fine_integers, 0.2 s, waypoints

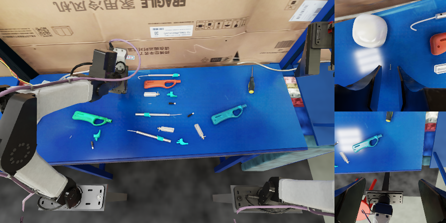R 274 -350 320, 48 0 -88, 0 -100 0, 87. L 408 186 39, 65 -14 -75, -20 -98 1, 25. Camera 0 -5 702, 41 2 -91, 1 -100 -1
27437,-35024,31965,-30396,23,-7789,8700,40846,18583,3891,28537,-2792,10836,2532

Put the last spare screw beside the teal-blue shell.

27430,-35016,31981,-30396,16,-7795,8700,40595,18642,1908,28822,-2833,10257,2538
